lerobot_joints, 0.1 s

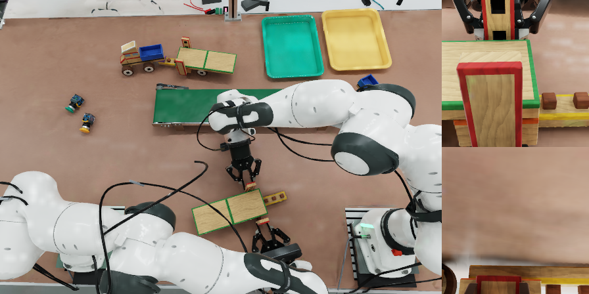R joints 49 51 6 -90 29 89 23, 150 -57 42, -84 -22 -50, 28 -96 -5, 31. L joints -94 69 -24 -60 64 76 -143, 4 -104 44, 83 27 -49, 29 -96 -4, 31. Camera -22 4 1024, 31 4 -95, 1 -100 -4
{"right_j1.pos": 48.7, "right_j2.pos": 51.3, "right_j3.pos": 5.6, "right_j4.pos": -90.5, "right_j5.pos": 29.3, "right_j6.pos": 89.4, "right_j7.pos": 22.6, "right_grip.pos": 35, "left_j1.pos": -94.3, "left_j2.pos": 68.9, "left_j3.pos": -23.8, "left_j4.pos": -60.3, "left_j5.pos": 64.3, "left_j6.pos": 75.8, "left_j7.pos": -142.6, "left_grip.pos": 35}

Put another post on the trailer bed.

{"right_j1.pos": 48.8, "right_j2.pos": 50.8, "right_j3.pos": 5.7, "right_j4.pos": -91.3, "right_j5.pos": 29.3, "right_j6.pos": 89.9, "right_j7.pos": 22.4, "right_grip.pos": 0, "left_j1.pos": -93.0, "left_j2.pos": 67.2, "left_j3.pos": -24.0, "left_j4.pos": -63.5, "left_j5.pos": 64.0, "left_j6.pos": 77.0, "left_j7.pos": -143.3, "left_grip.pos": 0}
